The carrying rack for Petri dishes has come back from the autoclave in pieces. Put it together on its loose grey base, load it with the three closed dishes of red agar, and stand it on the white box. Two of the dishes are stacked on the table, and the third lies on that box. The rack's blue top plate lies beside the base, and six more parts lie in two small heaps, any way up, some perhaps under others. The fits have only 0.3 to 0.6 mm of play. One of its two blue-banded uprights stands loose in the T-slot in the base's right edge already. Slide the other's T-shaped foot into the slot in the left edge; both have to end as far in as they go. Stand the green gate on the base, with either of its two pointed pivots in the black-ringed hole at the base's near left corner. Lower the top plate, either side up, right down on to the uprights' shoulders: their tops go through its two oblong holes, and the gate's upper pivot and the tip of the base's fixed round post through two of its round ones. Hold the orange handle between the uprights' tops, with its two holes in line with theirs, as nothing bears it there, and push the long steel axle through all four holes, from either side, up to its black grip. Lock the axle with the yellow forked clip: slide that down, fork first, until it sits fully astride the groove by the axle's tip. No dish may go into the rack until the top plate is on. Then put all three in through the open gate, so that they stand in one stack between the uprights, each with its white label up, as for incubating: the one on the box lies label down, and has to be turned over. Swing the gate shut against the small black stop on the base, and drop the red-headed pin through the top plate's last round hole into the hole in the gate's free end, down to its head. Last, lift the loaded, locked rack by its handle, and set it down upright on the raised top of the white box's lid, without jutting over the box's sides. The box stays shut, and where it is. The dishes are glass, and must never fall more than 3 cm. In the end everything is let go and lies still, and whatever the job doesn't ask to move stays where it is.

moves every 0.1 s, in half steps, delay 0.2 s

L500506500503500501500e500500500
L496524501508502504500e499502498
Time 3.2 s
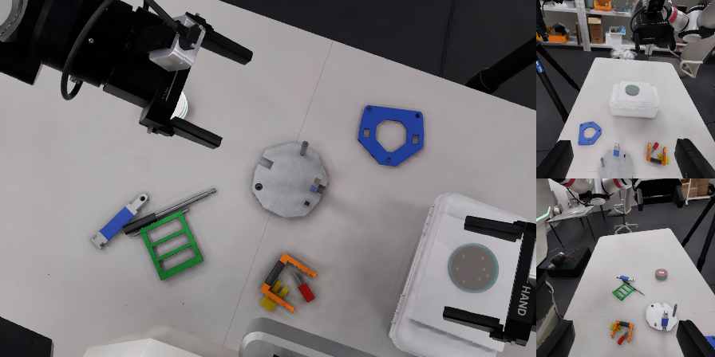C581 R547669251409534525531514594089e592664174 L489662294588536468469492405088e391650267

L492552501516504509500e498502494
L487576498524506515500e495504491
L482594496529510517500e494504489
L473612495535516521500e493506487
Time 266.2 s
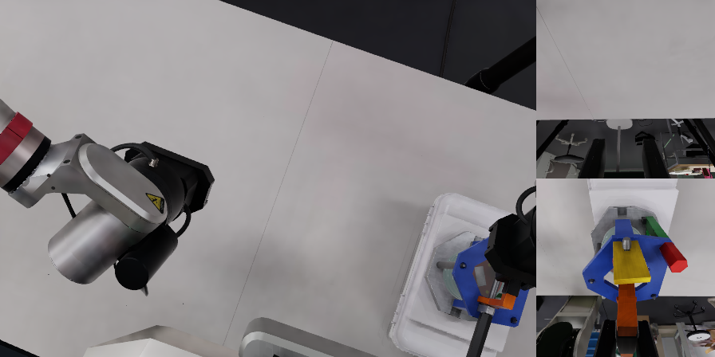C581 R570690246486593467594501465016e606616211 L467720288518589542407501536030e412628289

R505508490
R505508490
R505510490
R505510490
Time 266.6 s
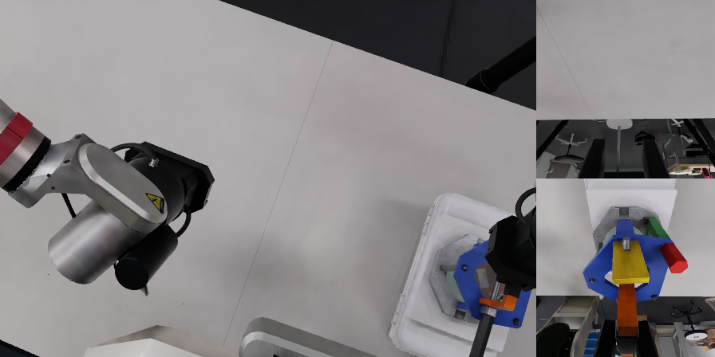C581 R571690246487593466594501466016e606616212 L467720288518589542407501536030e412628289

R503510490
R505510490
R506510492
R506510492
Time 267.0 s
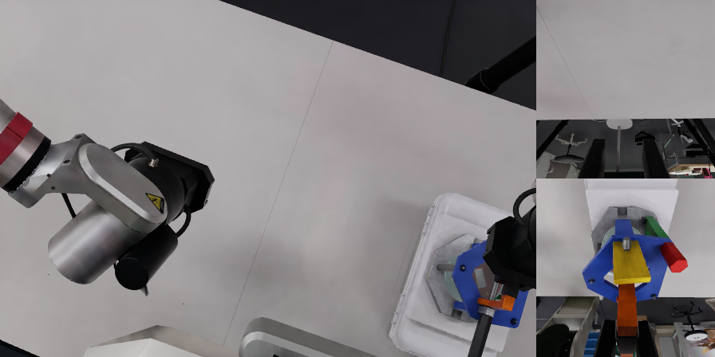C581 R571692246487593466594501466016e606617212 L467720288518589542407501536030e412628289

R505510490
R505508490
R505506490
R505506490
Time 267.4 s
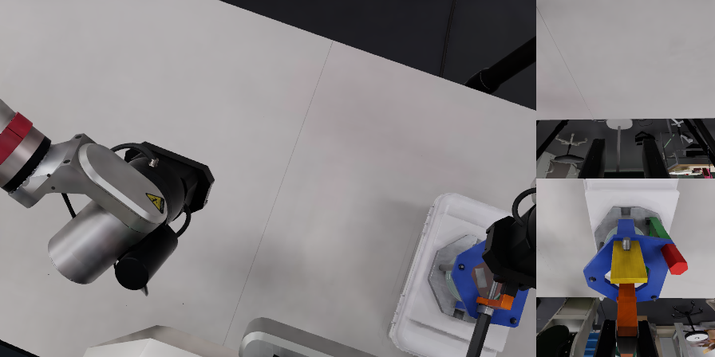C581 R571692246487593466594501466016e606617212 L467720288518589542407501536030e412628289

R505506490
R505506490
R503504490
R503504490e500492500
R502504493
R502502495
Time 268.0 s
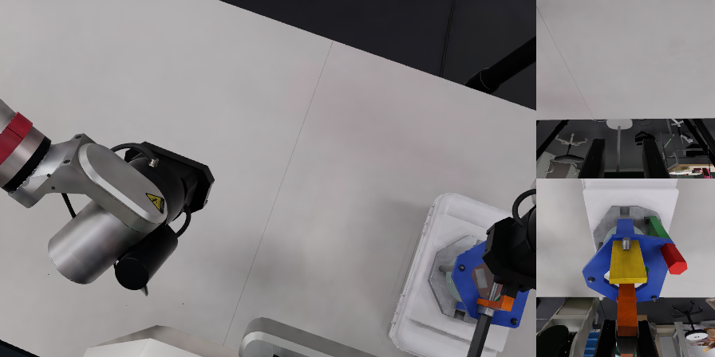C581 R571693245487593465594500466016e606617212 L467720288518589542407501536030e412628289

R502502495
R502502495
R502502495498500501535
R502502495498500501535
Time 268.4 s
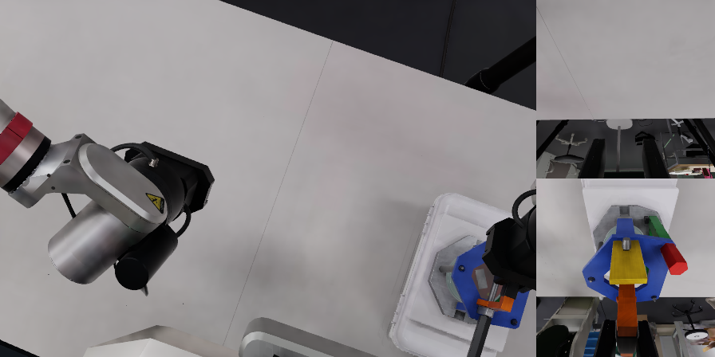C581 R571693245487593465594500466016e606616212 L467720288518589542407501536030e412628289

R502502499500500500527
R501500502500500500508
hold
hold
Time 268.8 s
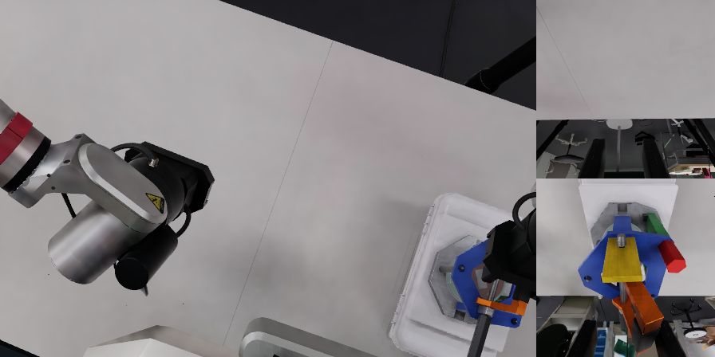C581 R571693245487592464594500466049e606616212 L467720288518589542407501536030e412628289

hold
R501476510
R504454518
R508434529
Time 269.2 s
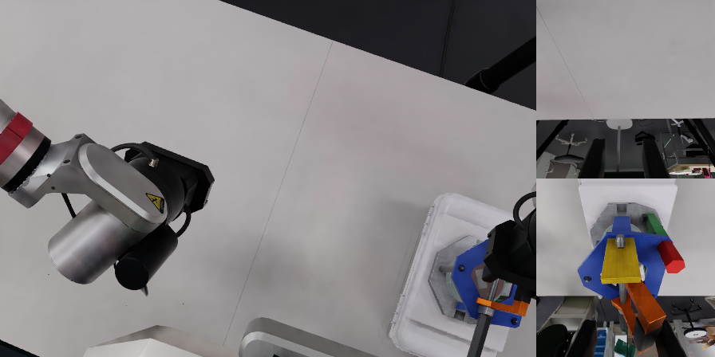C581 R571692245487592463594500466049e606615212 L467720288518589542407501536030e412628289

R513426531
R508454523
R501486508
hold
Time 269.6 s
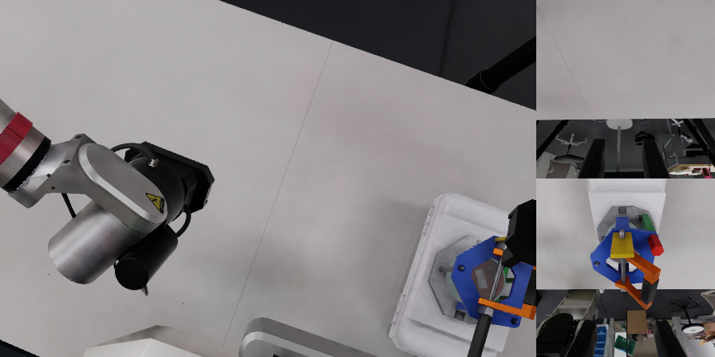C581 R573679250487592464594500466049e605612214 L467720288518589542407501536030e412628289

hold
hold
hold
hold
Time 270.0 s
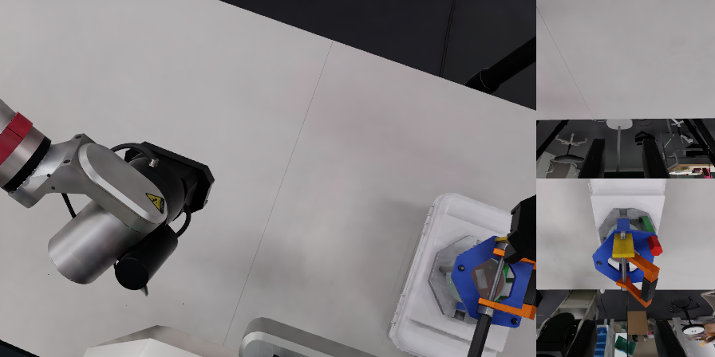C581 R573679250487592464594500466049e605612214 L467720288518589542407501536030e412628289

hold
hold
hold
hold
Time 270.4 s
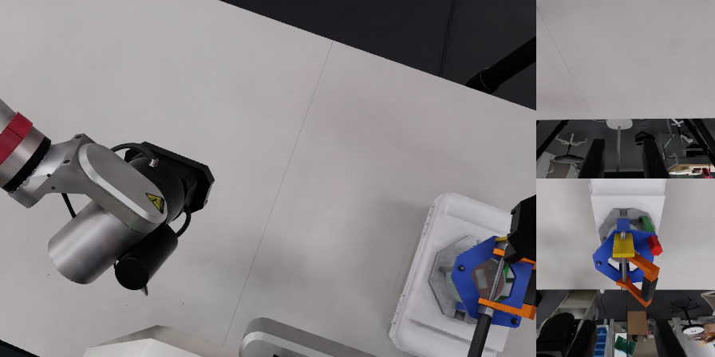C581 R573679250487592464594500466049e605612214 L467720288518589542407501536030e412628289

hold
hold
hold
hold
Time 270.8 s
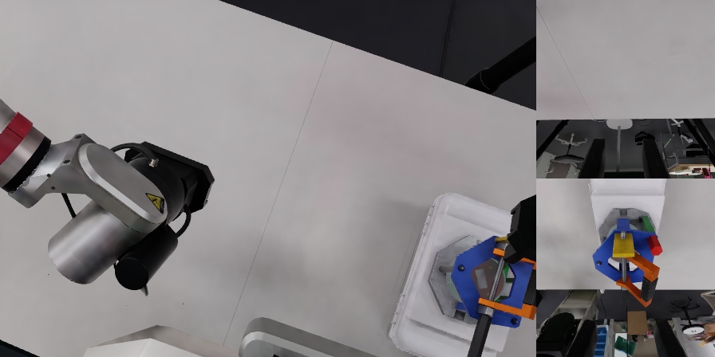C581 R573679250487592464594500466049e605612214 L467720288518589542407501536030e412628289

done
